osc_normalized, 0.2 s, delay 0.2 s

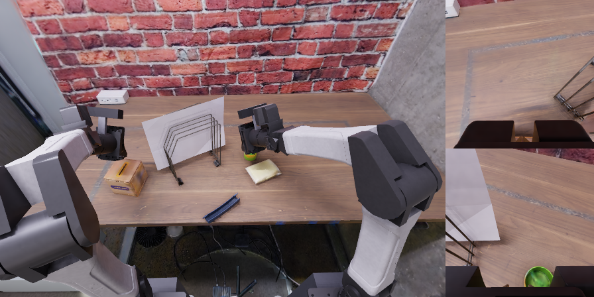R 458 -39 80, 71 35 -61, 42 -91 -3, 25. L 401 376 122, 74 -11 -67, -17 -99 -3, 1. Camera -73 53 630, 70 -1 -72, -2 -100 -1

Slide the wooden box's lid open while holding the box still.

[-0.092, 0.095, -0.005, 0.035, -0.021, 0.002, 0.47, -0.001, 0.003, 0.002, 0.000, 0.000, 0.000, 0.96]
